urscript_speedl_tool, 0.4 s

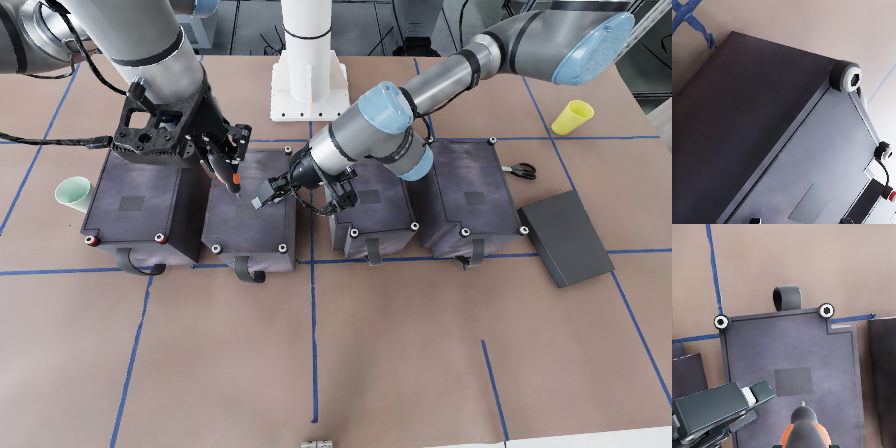R -173 400 285, 2 100 4, -100 2 7, 34. L -119 517 282, -70 70 -13, -50 -61 -62, 56. Camera 705, 4 91 41, 100 -5 0

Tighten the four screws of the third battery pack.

speedl(in_tool([-0.226, 0.073, 0.026, -0.08, -0.03, -1.79]), a=5) # right
rq_move(226) # right
speedl(in_tool([0.001, 0.001, 0.000, 0.00, 0.00, 0.00]), a=5) # left
rq_move(94) # left
